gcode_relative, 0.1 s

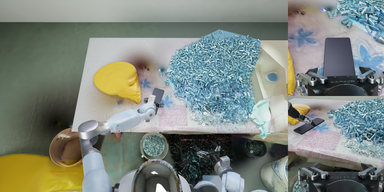R 296 -318 108, 77 23 -59, 27 -96 -2, 103. L 630 -31 10, 62 -20 -76, -31 -95 0, 103. Camera 32 25 1272, 45 2 -89, 2 -100 -1

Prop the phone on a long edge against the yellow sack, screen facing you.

T2 G91 G1 X0.1 Y0.0 Z-0.8
